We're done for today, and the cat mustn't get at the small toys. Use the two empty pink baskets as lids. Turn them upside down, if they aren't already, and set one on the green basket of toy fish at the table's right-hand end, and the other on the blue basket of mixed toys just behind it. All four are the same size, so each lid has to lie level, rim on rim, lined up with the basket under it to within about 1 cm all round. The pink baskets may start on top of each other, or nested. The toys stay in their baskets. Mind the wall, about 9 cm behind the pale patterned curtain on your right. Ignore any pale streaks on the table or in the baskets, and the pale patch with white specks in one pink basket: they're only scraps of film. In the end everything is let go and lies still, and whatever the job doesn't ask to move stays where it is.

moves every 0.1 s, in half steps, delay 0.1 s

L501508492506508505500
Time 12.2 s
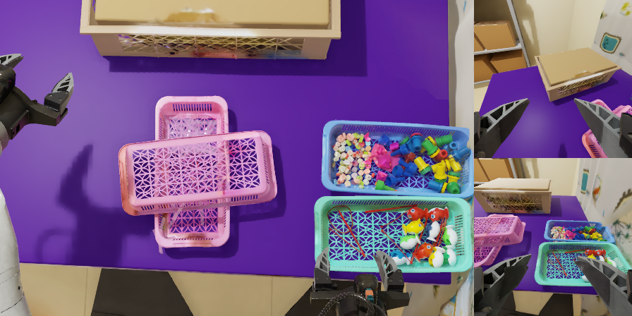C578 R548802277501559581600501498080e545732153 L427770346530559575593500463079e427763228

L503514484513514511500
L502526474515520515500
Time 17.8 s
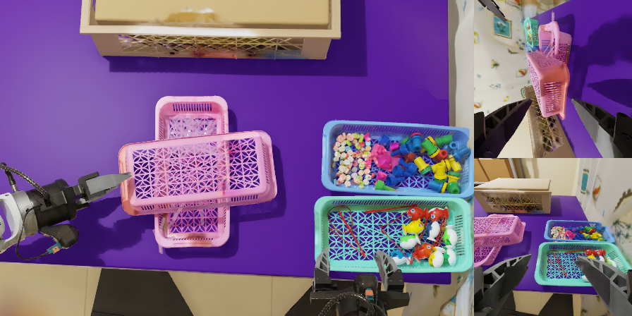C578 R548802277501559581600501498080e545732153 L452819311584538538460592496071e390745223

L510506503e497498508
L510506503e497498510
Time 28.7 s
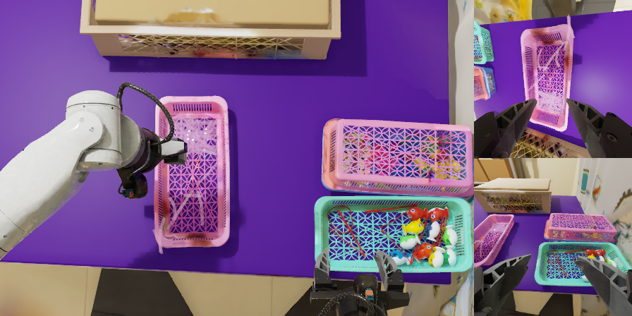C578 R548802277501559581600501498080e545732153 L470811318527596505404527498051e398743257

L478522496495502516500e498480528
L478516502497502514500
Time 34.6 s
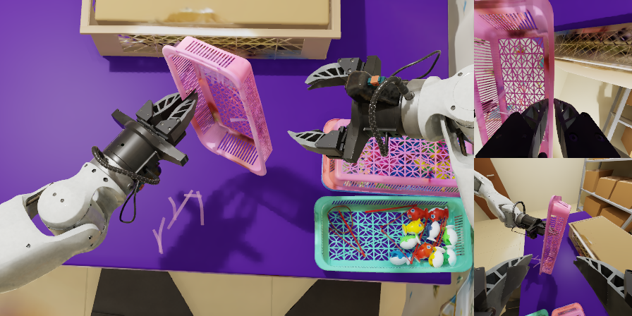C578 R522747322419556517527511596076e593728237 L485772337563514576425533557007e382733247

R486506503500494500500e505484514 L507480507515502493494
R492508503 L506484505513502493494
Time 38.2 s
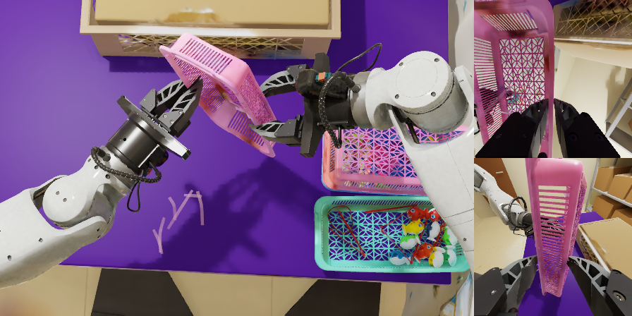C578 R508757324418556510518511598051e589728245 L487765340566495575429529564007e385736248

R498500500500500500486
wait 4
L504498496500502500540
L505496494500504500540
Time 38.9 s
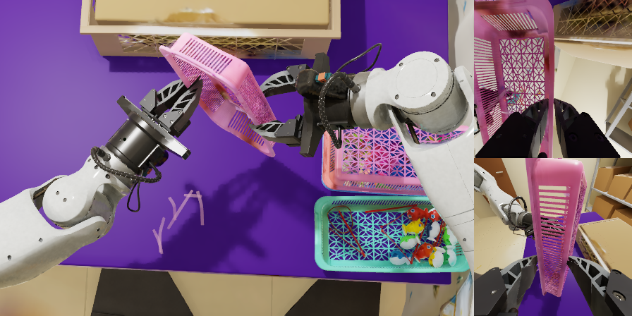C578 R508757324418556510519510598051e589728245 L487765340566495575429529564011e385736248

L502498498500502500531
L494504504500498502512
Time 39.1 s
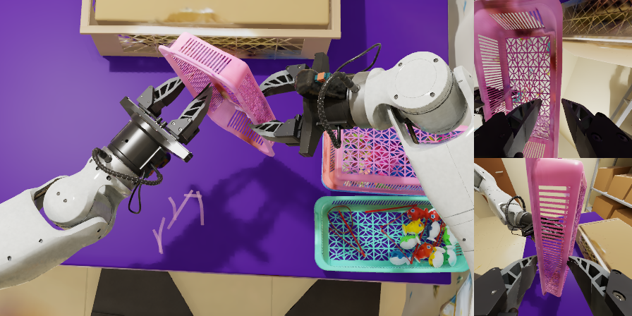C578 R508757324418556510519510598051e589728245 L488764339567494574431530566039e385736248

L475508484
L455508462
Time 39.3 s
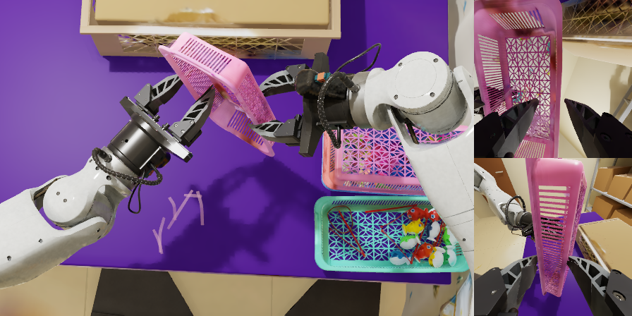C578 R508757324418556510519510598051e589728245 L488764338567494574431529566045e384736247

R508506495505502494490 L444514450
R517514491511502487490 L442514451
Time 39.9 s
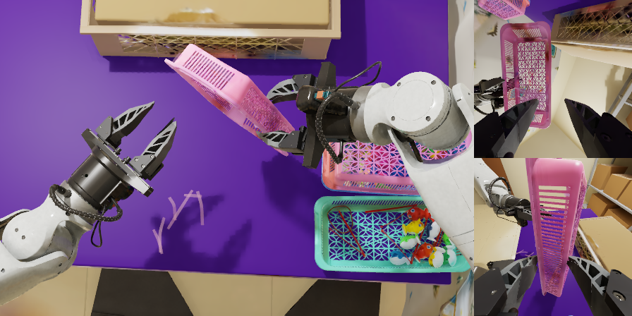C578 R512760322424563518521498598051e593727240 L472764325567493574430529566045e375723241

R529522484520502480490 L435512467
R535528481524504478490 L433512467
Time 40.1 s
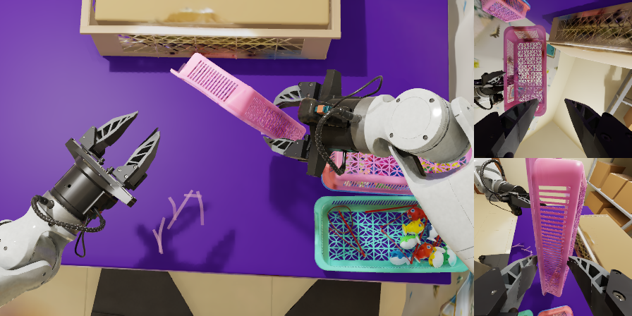C578 R515763321429567523522489597051e595726236 L466765322567493574430529566045e372718240

R525520482517502485490 L450512478
R526524480517500483490 L465512485
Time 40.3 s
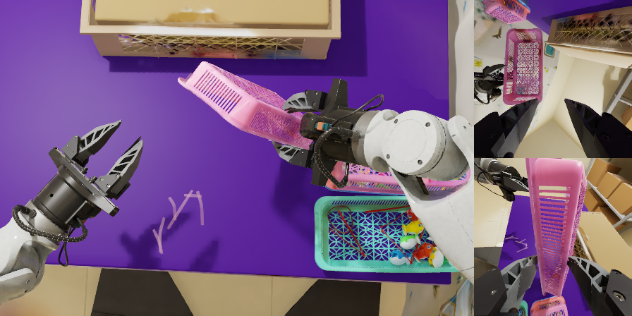C578 R518765320434569530522480595051e598724232 L461765319567494574430529566045e371714239

R535528483524502476490 L467508489
R540534475526502474490 L475508494e495492488
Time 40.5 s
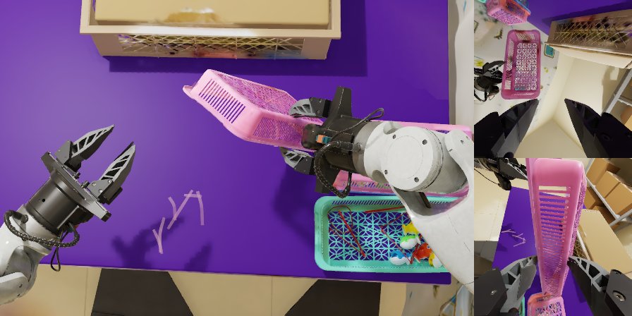C578 R521767319440571536521471593051e600723228 L458765317567494574431529566045e370712238

R540536471526502474490 L488508501e499500488
R540536471526504474490 L494506502
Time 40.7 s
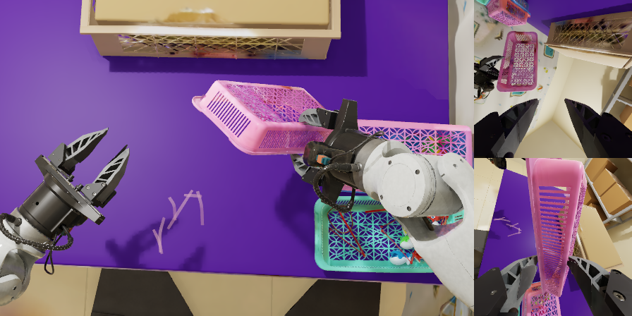C578 R526770317447573544519459589051e602720223 L457766316567494574430529566045e369711238

R538536471526502474490 L494506502
R538538471524502474490 L494506502
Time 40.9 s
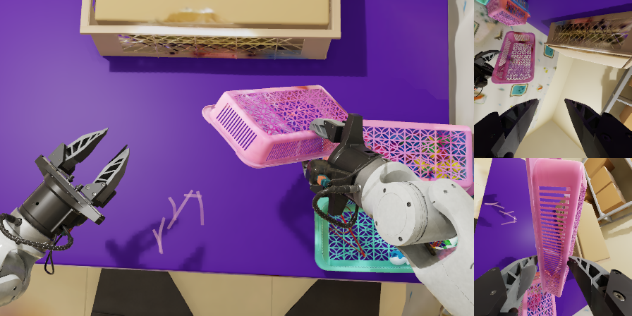C578 R530773315455572553516448584051e604717218 L457766316567494574430529566045e369711237

R538538469524502474490 L494504504
R538540469524504474490 L496504502
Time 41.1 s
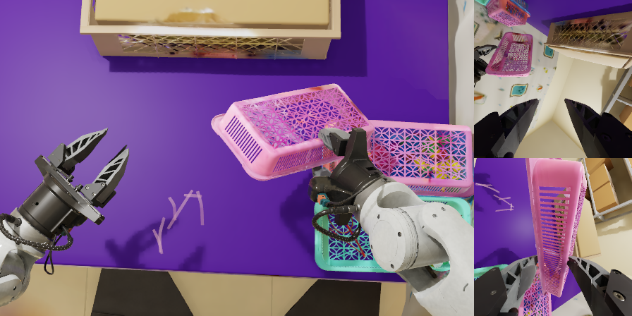C578 R534776314463570561511438578051e605714214 L456766316567494574430529566045e369711237

R538540469524504474490 L496502502
R537540467524504474490
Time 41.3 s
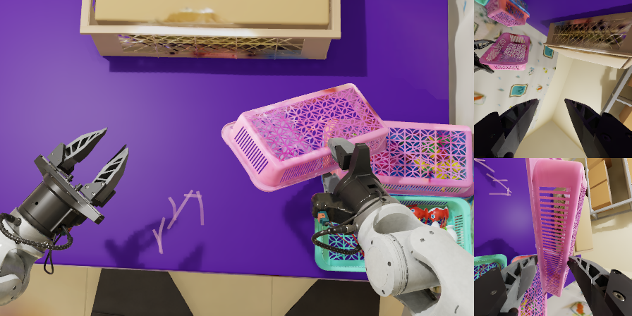C578 R538779312470567568506430571051e606712211 L456766317567494574430529565045e369711237

R539540467524504474490
R540542455516508479490 Le499506488
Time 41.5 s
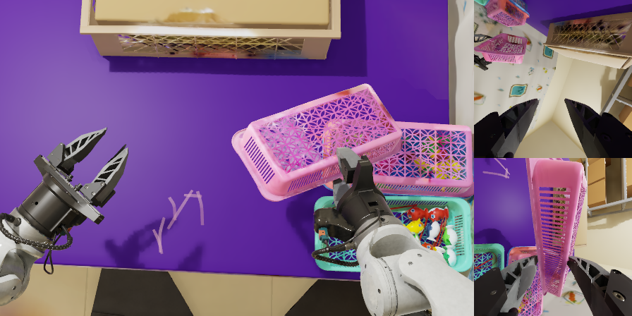C578 R542782309478562576500422563051e606711209 L456766317567495574430529565045e369711237

R544544444511514481490 Le501506486
R531532457507510487490
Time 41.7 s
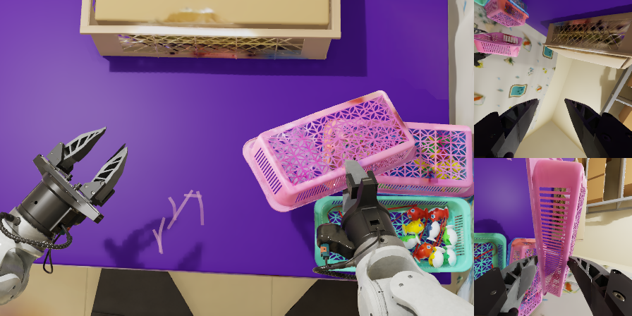C578 R547786305486558580497419558051e606710207 L456766317567495574430529565045e369712236

R524528454504510494490
R536526449503516492490
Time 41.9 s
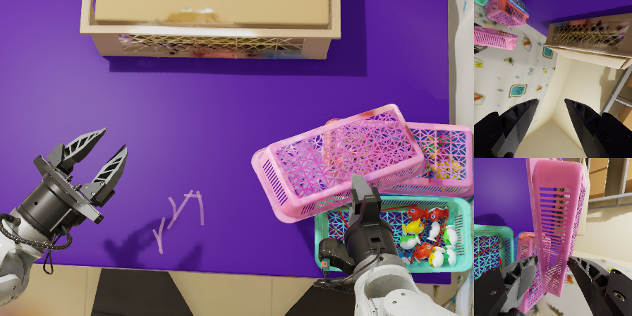C578 R549788301491556582496417556051e606710205 L456766317567495574430529565045e369712236

R539536435501520492490e496506474
R523524456500512496490e494508478
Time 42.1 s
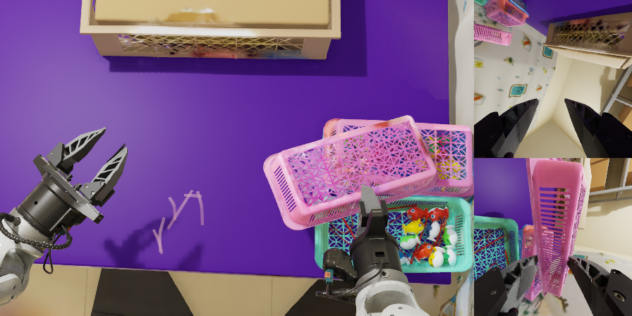C578 R554790296498554584497416554050e606710204 L456766317567495574430529565045e369712236

R522528454500512496490
R534524451503516492490
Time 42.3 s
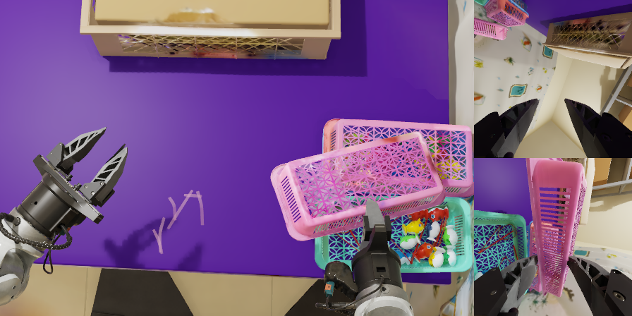C578 R556792292502554584498416554050e605711201 L456766317567495574430529565045e369712235

R539536435501520492490
R525524456500512496490 Le501508488
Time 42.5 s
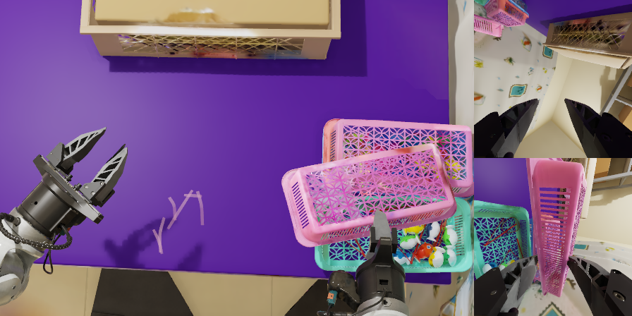C578 R560794287510552585499415552050e605712200 L456766317567495574430529565045e369712235

R523530456500512494490 Le501508486
R532528455505516492490
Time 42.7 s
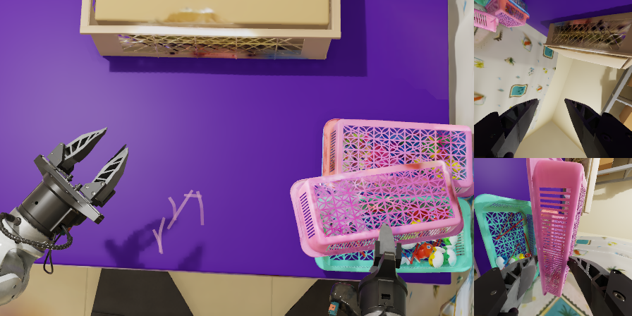C578 R562797283514551585500415552050e604713198 L456766317567495574430529565045e369713234

R532536447501518492490
R521524462500512496490
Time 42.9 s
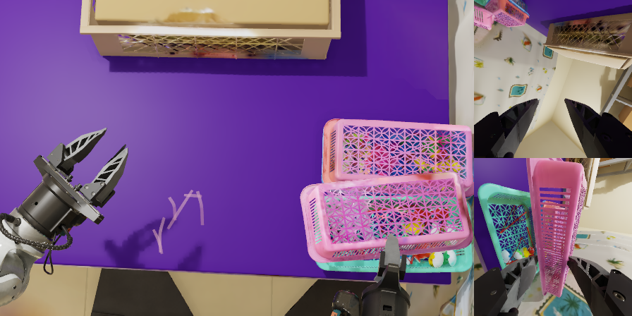C578 R565799278521549585500414550050e603716196 L456766317567495574430529565045e369713234

R514526479502508496490
R515530487502508496490
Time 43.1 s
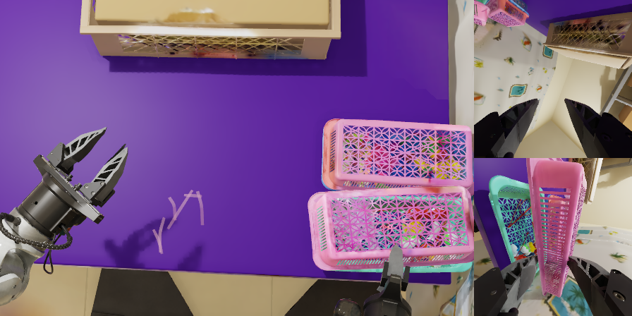C578 R567802275525549584501413550050e602718194 L456766317567495574430529565045e369713234

R513530489502508496490
R511522491502506496490
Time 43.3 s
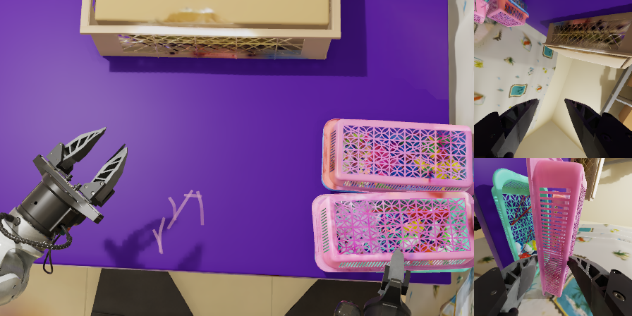C578 R568805274528548583501413549050e600720193 L456766317567495574430529565045e369713234

R509518491 Le501508486
R508512495500502498490e488512481 Le501508484
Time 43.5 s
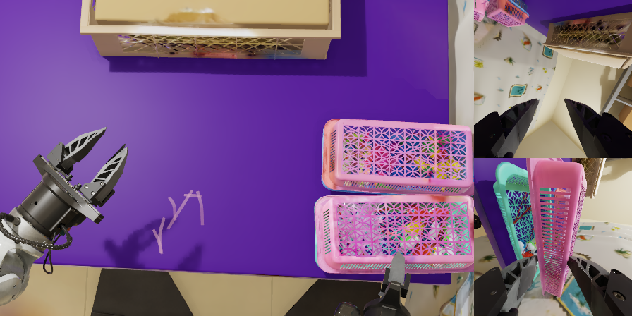C578 R569807273530547583501413549050e599722192 L456766317567495574430529565045e370713233

R506512500e486512481
R504514498500504498490
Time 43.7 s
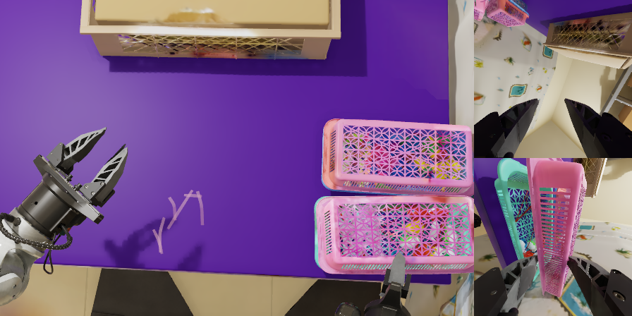C578 R570808273530547583501413549050e598723190 L456766317567495574430529565045e370714232

R504514500
R502512502
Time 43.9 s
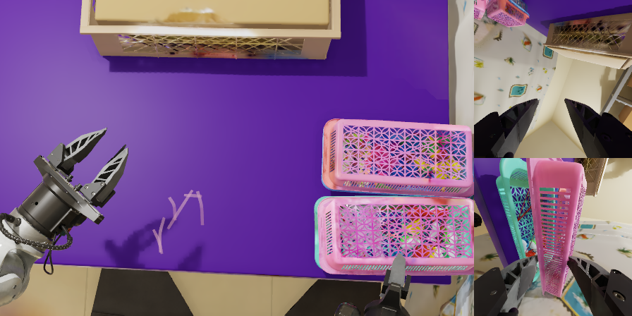C578 R570809273532547583501413549050e597725189 L456766317567495574430529565045e370714232

R502512504
R500508502
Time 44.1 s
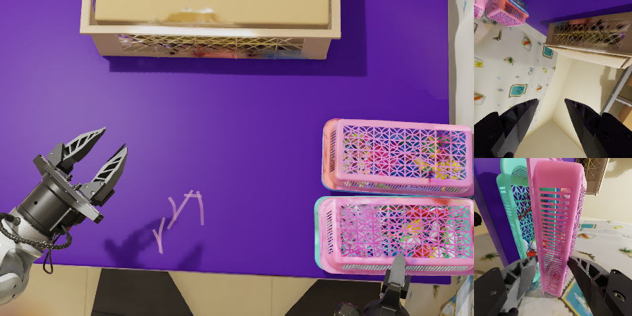C578 R570810273532547582501413549050e596726189 L456766317567495574430529565045e370714232

R500504502 Le501506490
Le501506490
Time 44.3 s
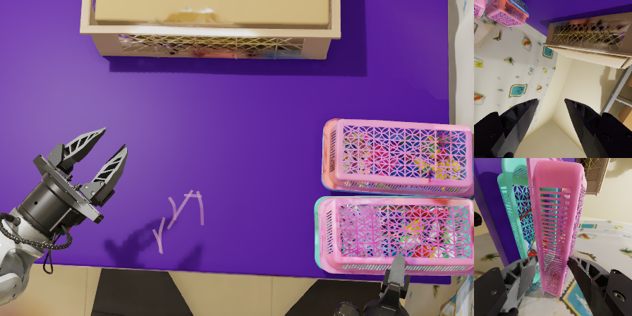C578 R570811273532547582501413549050e596726189 L456766317567495574430529565045e370714231

hold
hold
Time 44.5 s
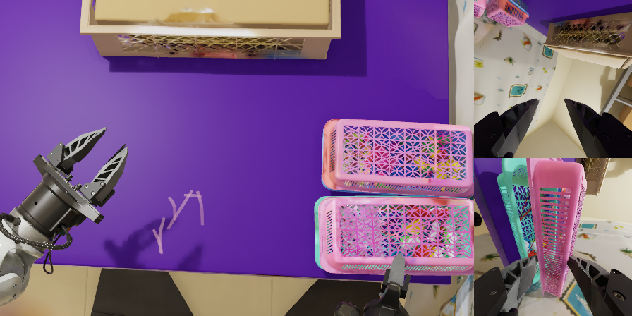C578 R570811273532547582501413549050e596726189 L456766317567495574430529565045e370715231

hold
hold
hold
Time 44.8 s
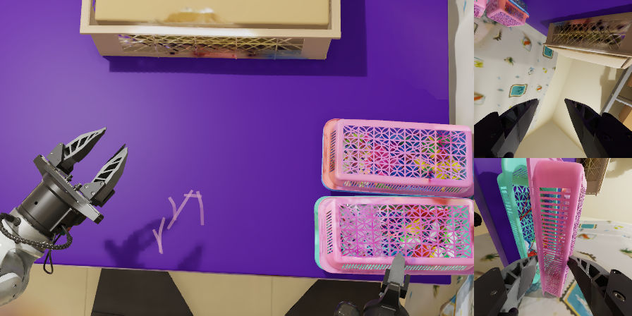C578 R570811273532547583501413549050e596726189 L456766317567495574430529565045e370715231

hold
hold
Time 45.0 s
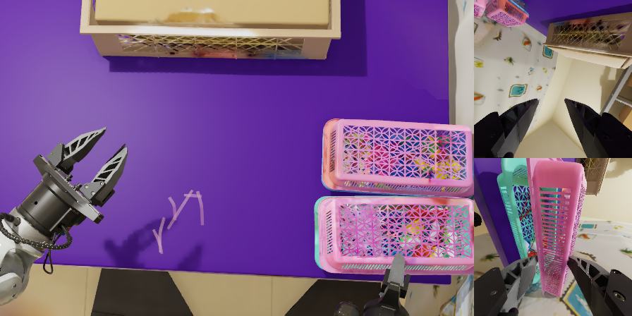C578 R570811273532547583501413549050e596726189 L456766317567495574430529565045e370715231

R496516500502502500490
R494532498504502500490
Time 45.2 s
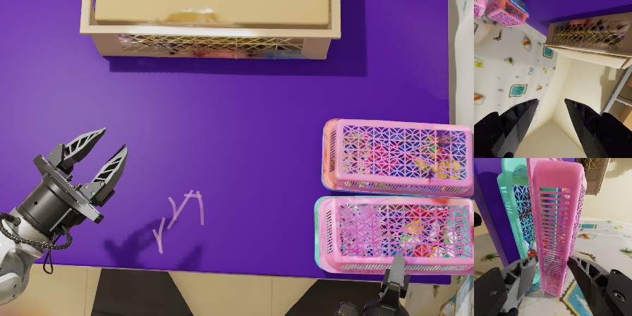C578 R570811273532546583501413549050e595727189 L456766317567495574430529565045e370715230

R494532500
R500524502
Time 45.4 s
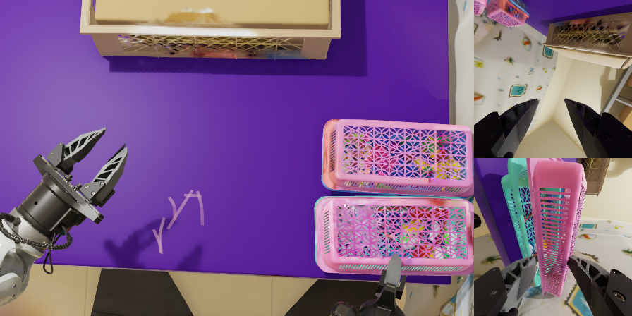C578 R569815273533545583501412548050e593730188 L456766317567495574430529565045e370715230

R500516506
R500512506e487512491
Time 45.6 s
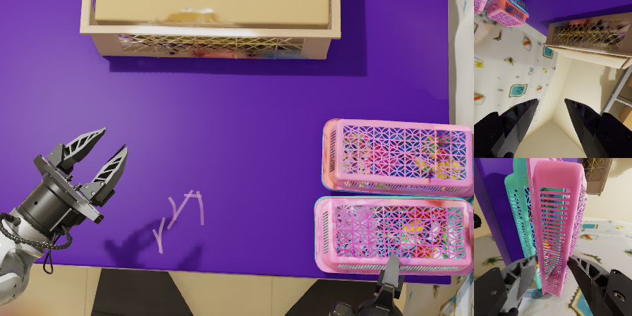C578 R569817273533545583501412547050e592731188 L456766317567495574430529565045e370715230

R500506506e489510489
R504504502
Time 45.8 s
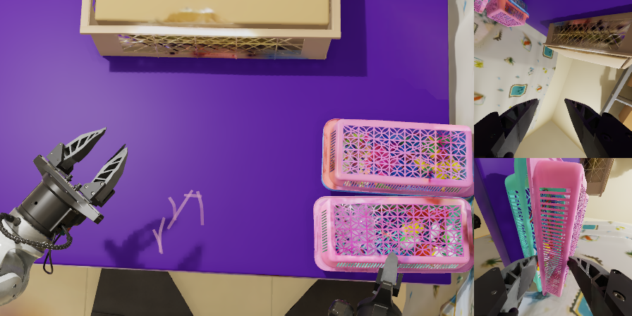C578 R569818274532545583501412547050e591732188 L456766317567495574430529565045e370715230

R502502500500502500514
R502498498500502500512
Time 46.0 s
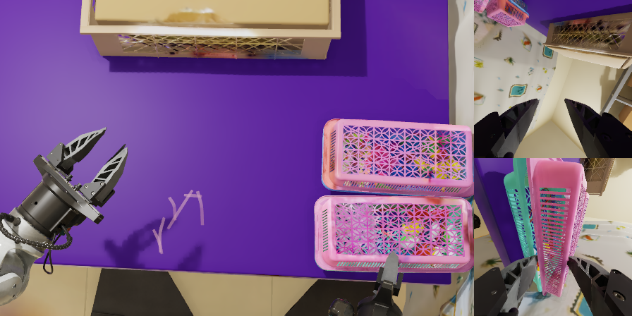C578 R569818274533545583501412547051e591733187 L456766317567495574430529565045e370715230

R502494496500500500509
R500492496
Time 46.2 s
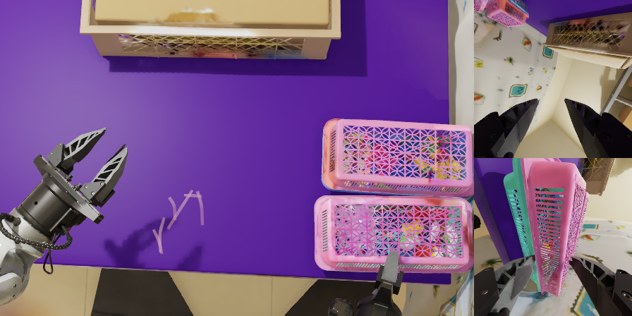C578 R569818274533545583501412547060e590733187 L456766317567495574430529565045e370715230

R497492488
R494492480
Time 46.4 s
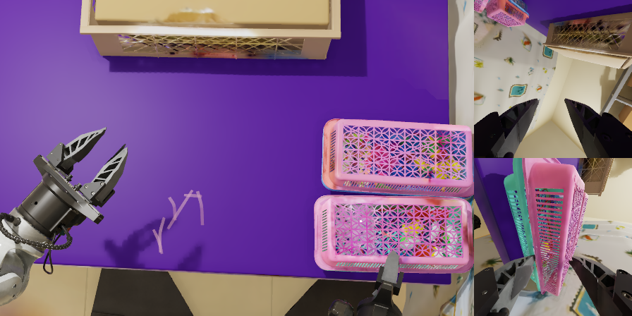C578 R569817274532545583501412547061e591732187 L456766317567495574430529565045e370715230

R491488467e494490470
R487482459e491486465
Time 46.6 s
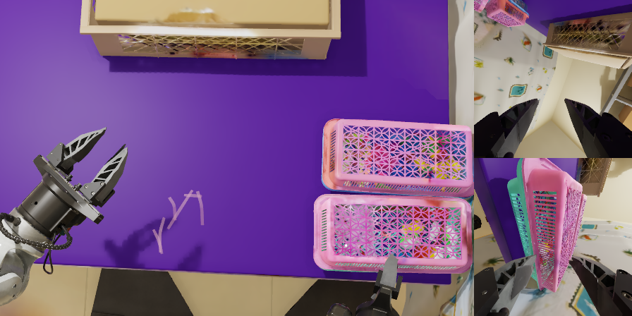C578 R568816272532544584501412547061e591732185 L456766317567495574430529565045e370715230

R486482453
R487482461
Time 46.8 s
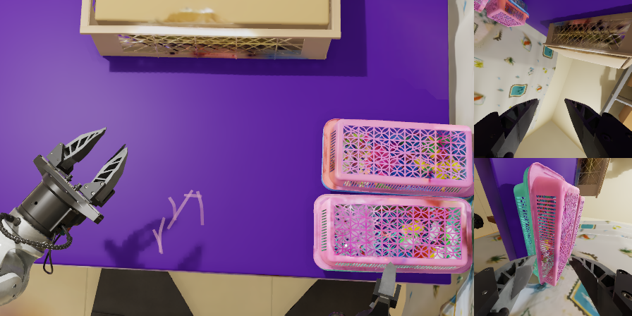C578 R567814268532544584501412547061e590730182 L456766317567495574430529565045e370715230

R492486471
R494488476
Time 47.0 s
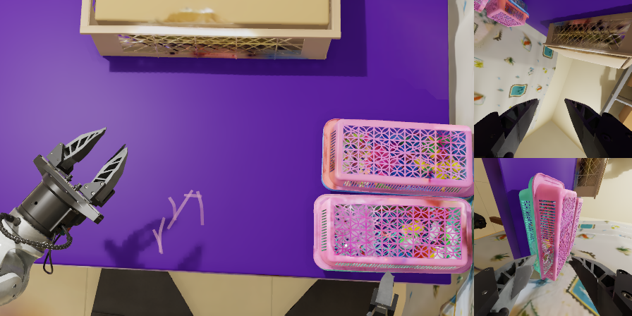C578 R565812265532544583501412547061e590729180 L456766317567495574430529565045e370715230

R494490480e492490479
R497494486e490494479
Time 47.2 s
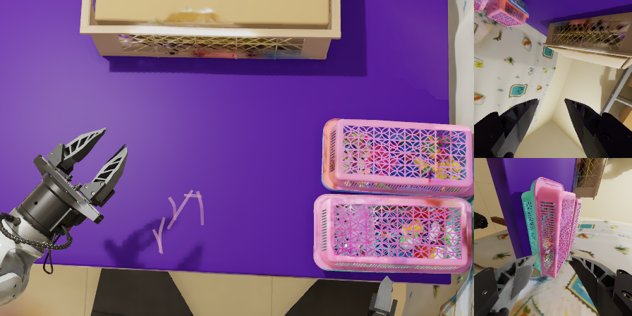C578 R565811263532544584501412547061e590728179 L456766317567495574430529565045e370715230

R496492480
R492484477
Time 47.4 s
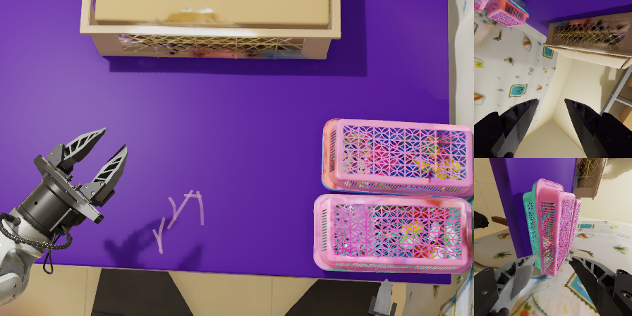C578 R564810261533545583501412547061e589727177 L456766317567495574430529565045e370715230

R495488482
R499496492
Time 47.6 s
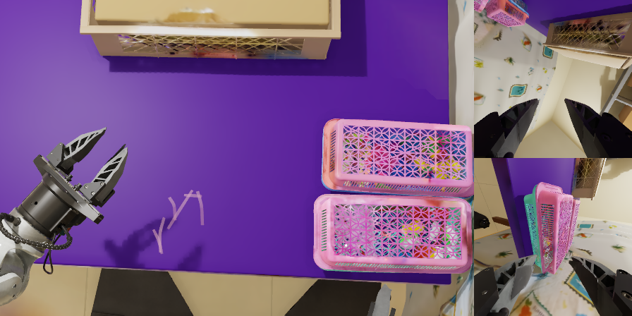C578 R563809259532545583501412547061e589726176 L456766317567495574430529565045e370715230

hold
hold
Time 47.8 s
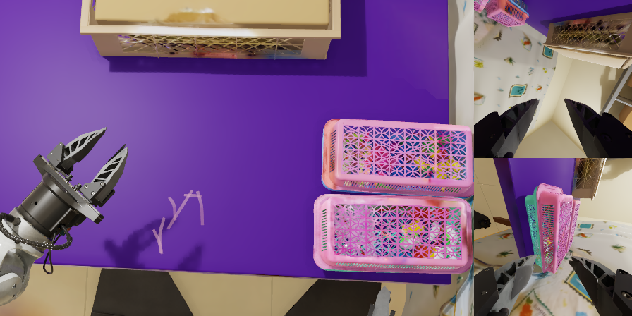C578 R563809259532545583501412547061e589725175 L456766317567495574430529565045e370715230

hold
hold
